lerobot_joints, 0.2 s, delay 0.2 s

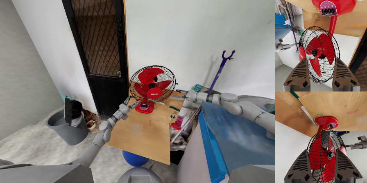R joints -57 -71 -18 -80 -126 -6 -46, 533 -319 320, 71 66 -23, -70 68 -21, 118. L joints 62 15 15 -67 148 33 41, 516 53 276, 70 -63 34, 68 74 -4, 119. Base. Camera -109 25 676, 89 0 -46, 0 -100 0
{"right_j1.pos": -56.7, "right_j2.pos": -70.9, "right_j3.pos": -17.9, "right_j4.pos": -80.5, "right_j5.pos": -126.1, "right_j6.pos": -6.1, "right_j7.pos": -45.7, "right_grip.pos": 99, "left_j1.pos": 62.3, "left_j2.pos": 14.7, "left_j3.pos": 15.1, "left_j4.pos": -66.9, "left_j5.pos": 147.6, "left_j6.pos": 32.8, "left_j7.pos": 41.0, "left_grip.pos": 99, "forward.pos": 0.0, "left.pos": 0.0, "turn_left.pos": 0.0}

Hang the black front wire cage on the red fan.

{"right_j1.pos": -64.4, "right_j2.pos": -75.5, "right_j3.pos": -14.2, "right_j4.pos": -83.7, "right_j5.pos": -122.1, "right_j6.pos": -8.7, "right_j7.pos": -44.1, "right_grip.pos": 100, "left_j1.pos": 66.9, "left_j2.pos": 16.5, "left_j3.pos": 14.6, "left_j4.pos": -73.3, "left_j5.pos": 147.6, "left_j6.pos": 31.6, "left_j7.pos": 39.3, "left_grip.pos": 100, "forward.pos": 0.0, "left.pos": 0.0, "turn_left.pos": 0.0}
